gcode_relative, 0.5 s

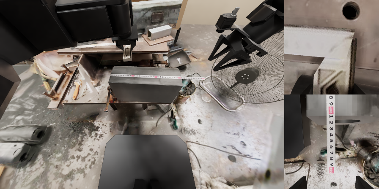R 470 -221 253, 2 35 -94, 100 -5 0, 49. L 635 100 202, 32 3 -95, 12 -99 1, 37. Base. Camera 221 23 466, 50 1 -86, 1 -100 -1

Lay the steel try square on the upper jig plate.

T1 G91 G1 X0.0 Y0.0 Z0.0 A0.0 B0.0 C0.0 S49.7
T2 G91 G1 X31.0 Y-31.1 Z-4.8 A0.3 B-0.1 C6.4 S0.0
M100 (base) 0.0 0.0 -0.2
